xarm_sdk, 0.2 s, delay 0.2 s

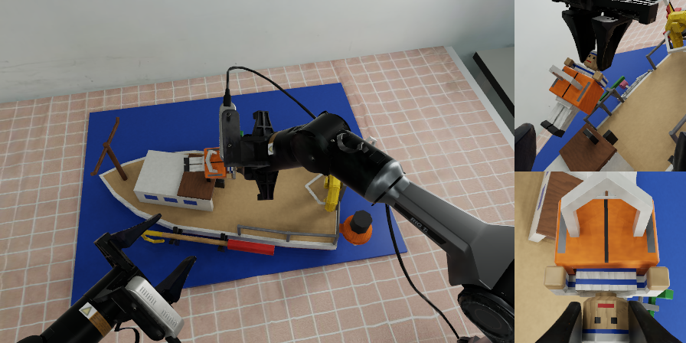R 389 -25 218, 47 38 -80, 88 -12 47, 24. L 250 112 240, 67 -71 -21, -66 -45 -60, 77. Camera 14 24 779, 53 -10 -84, -19 -98 0
right.set_servo_cartesian([389.2, -25.3, 218.0, 149.7, -22.7, 95.1])
right.set_gripper_position(200)
left.set_servo_cartesian([249.9, 111.5, 240.3, -109.1, -50.9, -121.5])
left.set_gripper_position(643)

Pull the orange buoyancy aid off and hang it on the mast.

right.set_servo_cartesian([361.4, -74.5, 235.7, 143.4, -12.5, 112.9])
right.set_gripper_position(0)
left.set_servo_cartesian([302.9, 53.0, 244.4, -109.6, -50.9, -134.4])
left.set_gripper_position(655)
